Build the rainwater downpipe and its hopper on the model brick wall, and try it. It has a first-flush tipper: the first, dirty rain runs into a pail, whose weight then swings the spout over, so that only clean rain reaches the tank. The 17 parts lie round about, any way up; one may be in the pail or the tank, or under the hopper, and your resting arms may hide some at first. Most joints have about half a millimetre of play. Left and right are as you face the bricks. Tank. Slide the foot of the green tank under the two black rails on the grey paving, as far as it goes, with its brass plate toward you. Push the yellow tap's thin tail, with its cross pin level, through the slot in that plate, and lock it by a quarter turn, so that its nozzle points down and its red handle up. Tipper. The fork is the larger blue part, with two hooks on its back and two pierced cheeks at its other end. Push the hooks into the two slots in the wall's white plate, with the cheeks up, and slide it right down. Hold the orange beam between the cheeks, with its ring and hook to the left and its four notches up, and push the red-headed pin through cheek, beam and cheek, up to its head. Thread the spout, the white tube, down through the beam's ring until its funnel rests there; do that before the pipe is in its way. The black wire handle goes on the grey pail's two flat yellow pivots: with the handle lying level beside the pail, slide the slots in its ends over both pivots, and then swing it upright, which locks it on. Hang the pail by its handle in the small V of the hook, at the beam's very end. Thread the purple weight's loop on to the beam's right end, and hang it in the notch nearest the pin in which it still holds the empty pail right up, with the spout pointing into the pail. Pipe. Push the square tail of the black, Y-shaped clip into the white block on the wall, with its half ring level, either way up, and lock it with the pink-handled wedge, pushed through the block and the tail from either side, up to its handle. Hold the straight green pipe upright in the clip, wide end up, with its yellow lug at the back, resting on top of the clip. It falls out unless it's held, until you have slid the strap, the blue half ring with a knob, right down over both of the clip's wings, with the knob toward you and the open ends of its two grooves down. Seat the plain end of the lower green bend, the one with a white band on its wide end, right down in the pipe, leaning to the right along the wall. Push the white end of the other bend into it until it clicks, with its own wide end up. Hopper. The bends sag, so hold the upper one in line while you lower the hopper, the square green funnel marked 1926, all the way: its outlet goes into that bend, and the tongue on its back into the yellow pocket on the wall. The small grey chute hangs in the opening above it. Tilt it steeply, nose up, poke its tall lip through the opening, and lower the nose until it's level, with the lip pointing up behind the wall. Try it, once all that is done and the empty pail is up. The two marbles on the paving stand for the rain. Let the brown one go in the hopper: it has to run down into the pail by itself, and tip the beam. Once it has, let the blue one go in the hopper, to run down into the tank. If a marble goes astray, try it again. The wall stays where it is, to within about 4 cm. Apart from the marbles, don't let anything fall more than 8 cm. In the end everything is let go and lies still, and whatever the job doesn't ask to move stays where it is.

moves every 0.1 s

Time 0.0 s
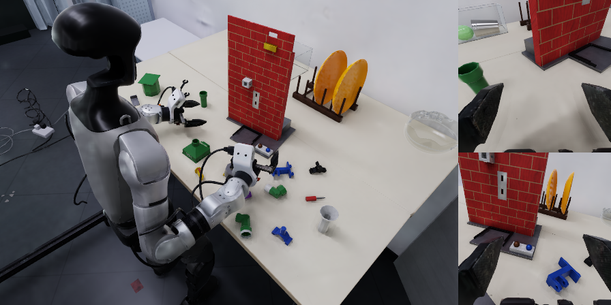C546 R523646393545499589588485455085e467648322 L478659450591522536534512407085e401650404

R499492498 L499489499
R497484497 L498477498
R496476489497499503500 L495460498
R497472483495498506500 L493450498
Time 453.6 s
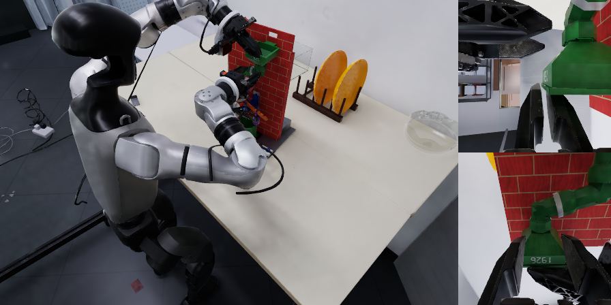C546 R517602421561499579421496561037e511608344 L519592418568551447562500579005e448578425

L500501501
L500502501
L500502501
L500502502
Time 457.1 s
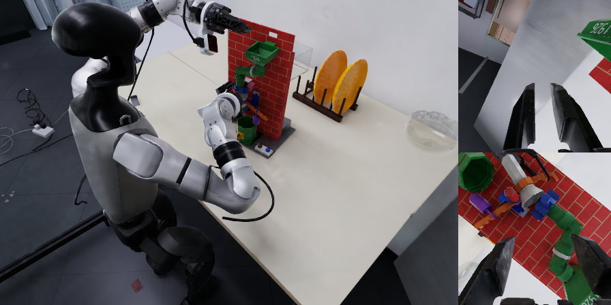C546 R508621420529531590454422542060e507620336 L511576417579501439553551568015e434584438

R494502493514500539500 L471478487457509496500
R499500490515502539500 L465483505456506496500
R501499489516504538500e483524485 L461488517456503496500
R506499486516506537500e480525485 L459495532459498497500
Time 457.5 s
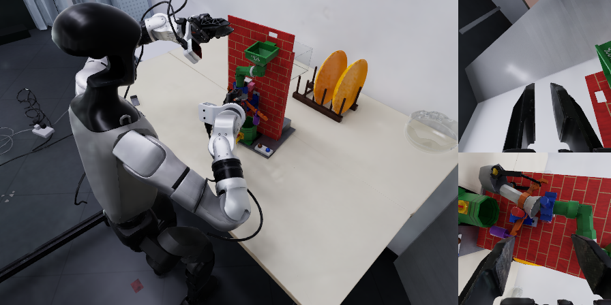C546 R508624417518529594499405530060e503626330 L501576421577469445554578532015e422596444

R509498484516508536500 L459499541461494497500
R514499480516510535500 L459506543465492499500
R516502477516511535500 L460513543468491501500
R519505473516513534500 L461519542471489503500
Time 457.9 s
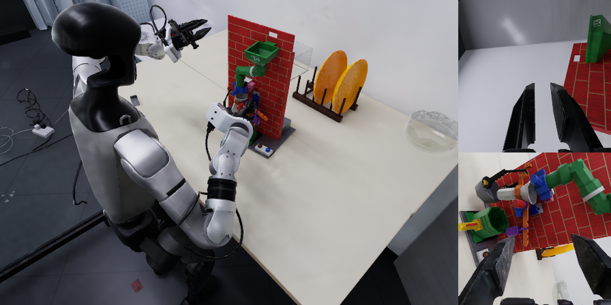C546 R513627410519521596544411511060e494635324 L487582439584453473550587504015e405599442

R521507470516515534500 L462525541472489504500
R521510465515518533500 L462529539472489505500
R522513461514519533500 L462532539472488507500
R519516457513520532500 L459535536473487509500
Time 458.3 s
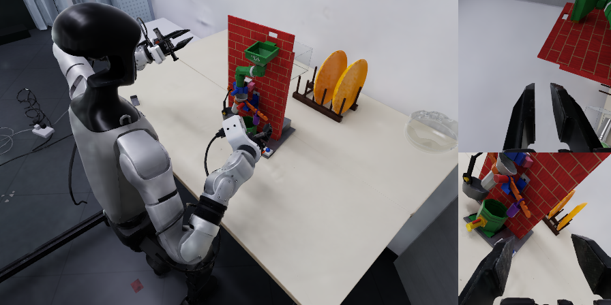C546 R522633395535517592579442480060e480641318 L471596456591460507541589480015e394595436

R518518454512521531500 L458538533473487509500
R514520452511522528500 L457541530473487510500
R510520453510521526500 L456542530474487511500
R506515462508516520500 L453543528473486512500
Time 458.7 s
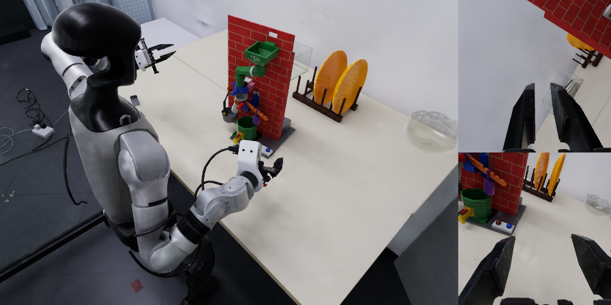C546 R528641380552521583585472455060e469644315 L458609465593477529534586461015e391592432

R503511472506512515500 L452545525472487513500
R500505486503506508500 L451546522471486514500
R497502496501502504500 L450546520470486514500
R496500501 L448546518470485514500
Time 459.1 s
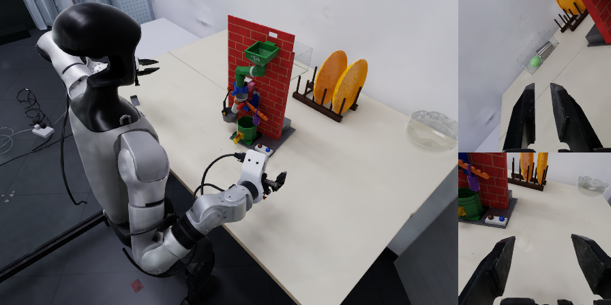C546 R529644372558525578581485444060e465644315 L440630473587513547525570433015e389592431

R496500502 L447545518470485514500
R496500503 L446546516470483514500
R496500503 L444546515470481514500
R496500503 L444545514471481515500
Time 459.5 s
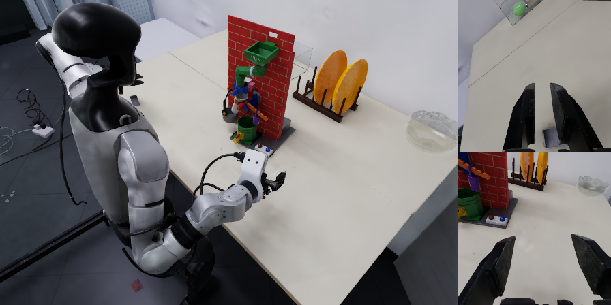C546 R529644373558525578582485444060e465644315 L423646477574545550529546416015e389594431

R497500502 L445544512472481515500
R498500501e500496495 L453534510478484512500
Re500496494 L462526507483487510500
L475514504491492506500
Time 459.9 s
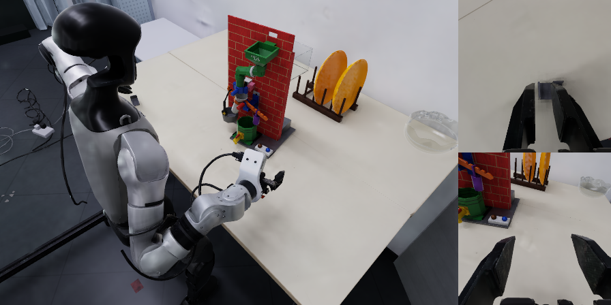C546 R528643373557525578582485445060e465643314 L410658480560566546537528411015e389596432

L485506502495495504500
L491501501499497502500
L492501500
L493499501
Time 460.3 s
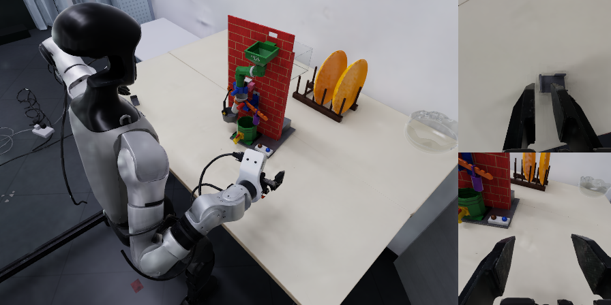C546 R528644373557525578582486445060e465643314 L409659480558568545539526411015e389596432

L493499500
L495499501
L497500500
L498500500
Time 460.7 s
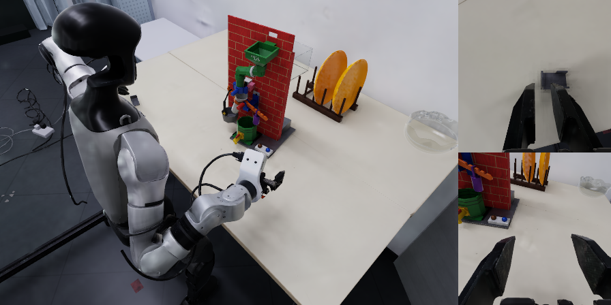C546 R528644373557525578582486445060e465643314 L407659480557569546539526412015e389596432

hold
hold
hold
L502504502
L504509504
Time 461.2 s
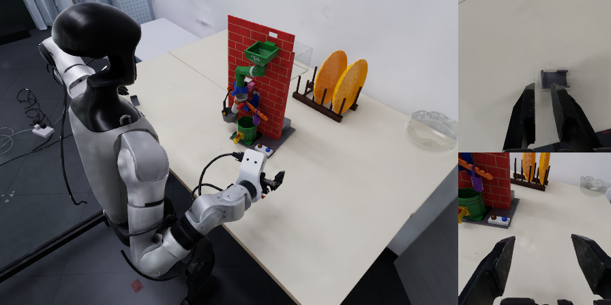C546 R528644373557525578582486445060e465643313 L407659480556569546540527412015e389596432

L506513506
L507514508
L508512508501501500500
L508511508
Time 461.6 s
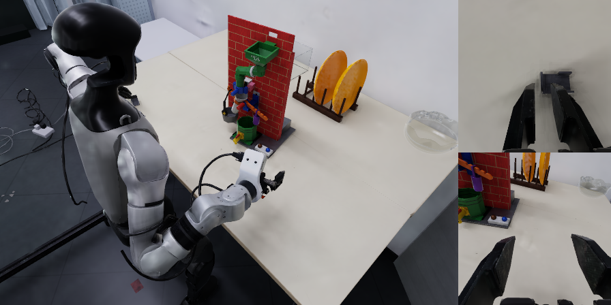C546 R528644373557525578582486445060e465643313 L409665482556569545539526412015e390601434

L505506506
L503502505
L502500503501500499485
L503501502501500499485
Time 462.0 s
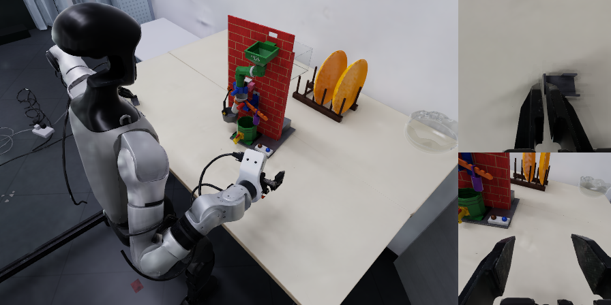C546 R528644373557525578582486445060e465643313 L410665483556569546539527412003e390602434

L503501501
L503501500
L502501500
L502501499
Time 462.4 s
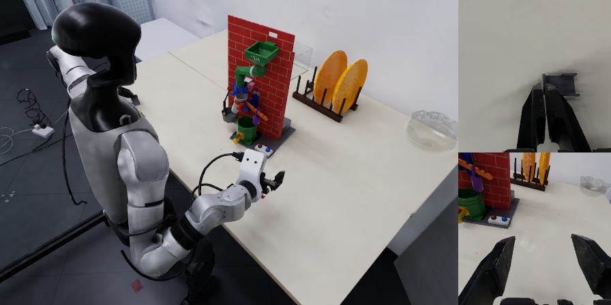C546 R528644373557525578582486445060e465643313 L410665483556568547539528412002e390603435

hold
hold
hold
hold
L501492499
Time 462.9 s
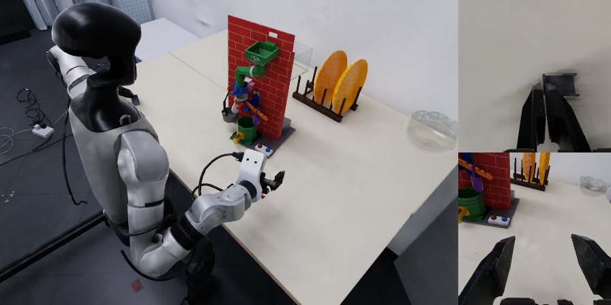C546 R528644373557525578582486445060e465643313 L410665483557568547539528412002e390602434

L501484499
L500480500
L499479500
L499487500
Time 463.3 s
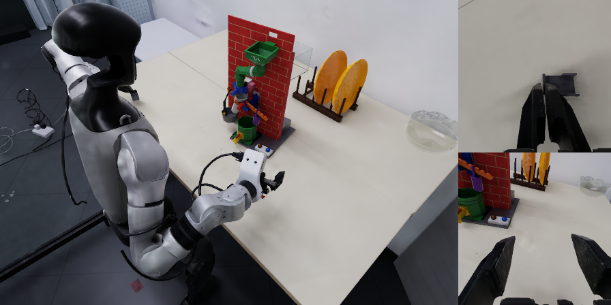C546 R528644373557525578582486445060e465643313 L411659483557568546539527412002e390597433

L499494500
L499498501
L499497501
L499498501
L499498501
L498497502
L499498501
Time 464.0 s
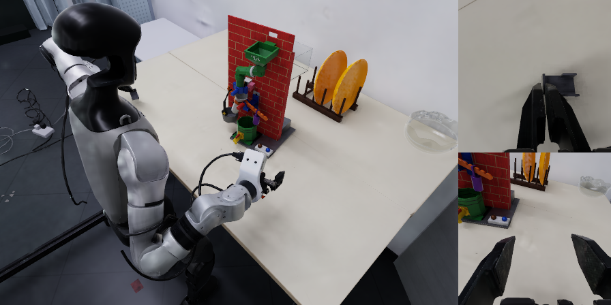C546 R528644373557525578582486445060e465643313 L411659483557568546539527412002e389596433

L499498501
L499499501
hold
hold
R497497509498495495500 L510500503497497498499
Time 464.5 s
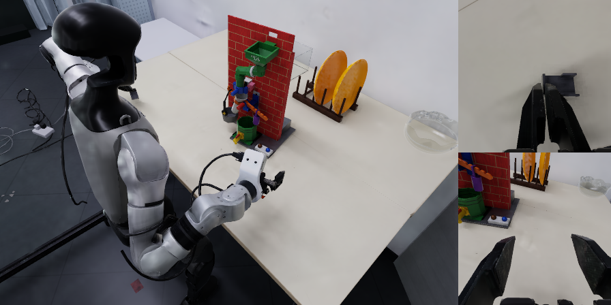C546 R528644373557525579582485445060e466643313 L411658483557568546539527412002e390596433

R493494519496490490500 L521501505493495495499
R488489533492482482500 L540503507487491492499
R485486544490477476500 L552505507482489490499
R482485550489474473500 L564504500478490488499
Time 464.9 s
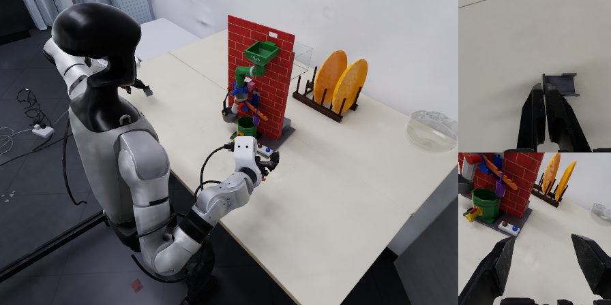C546 R524639385543521588586462467060e473641314 L425658486559568543550510414002e391596434

R480486551488473472500 L567502493476493488499
R480487546487474470481 L568495482476498489499
R482489542487476468481 L567491475476502489499
R484491534487480466490 L564485467478506490499
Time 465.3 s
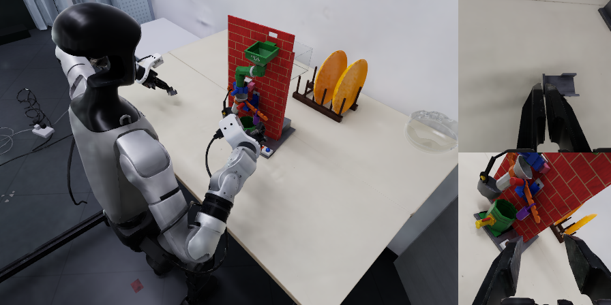C546 R518633401522522595570429500042e487637318 L448656482567569526553480417002e396598438

R485492529487482464500 L563482461479508490499
R487492524488484463500 L559476455480511489499
R489491523489484462500 L556474451480514489499e513509507
R491491520490485462500 L551472446481517488499e511511506
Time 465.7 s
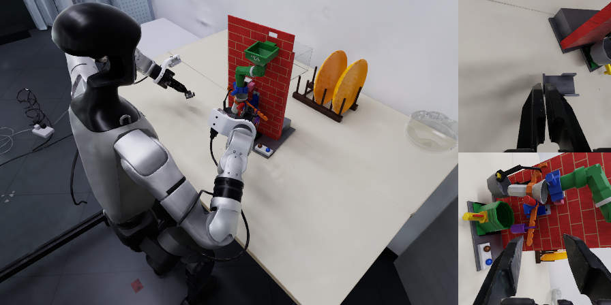C546 R512629411512527595529407523041e496631323 L466651467575566501540455420002e401601440

R493491517490486461500 L549467443482518486499
R494491514491487460500 L544464439483519483499
R495489513492488459500 L540468433482520482499
R496490511493488459500 L532478432480515479499
